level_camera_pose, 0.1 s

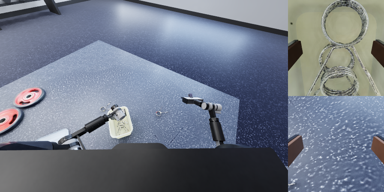R 447 795 560, -3 69 72, 100 2 2, 74. L -217 961 404, -4 99 12, 95 0 32, 74. Base. Camera 1028, 3 81 58, 100 -3 0
R612699390497569572600502502074 L446740351496599512595500532074 B500500500

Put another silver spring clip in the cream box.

L446738351495599512595500532074
